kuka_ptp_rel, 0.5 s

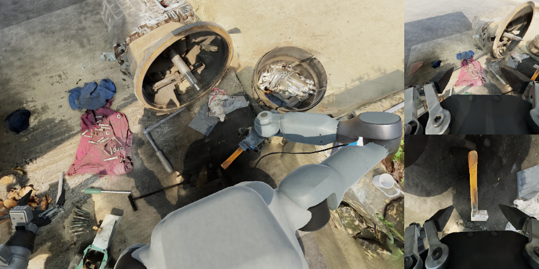R joints -35 20 -48 109 -16 -17 -48, 224 -281 126, -5 12 -99, 93 37 0, 101. L joints 133 -51 -112 -123 -50 34 51, 299 456 537, 76 -28 -58, -37 -93 -3, 101. Camera 133 -4 1343, 18 -7 -98, -38 -92 0

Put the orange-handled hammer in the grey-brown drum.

R: PTP_REL {A1 -2.97, A2 9.23, A3 -2.80, A4 -11.13, A5 -2.92, A6 0.89, A7 4.97}
R: GRIP(54.8)
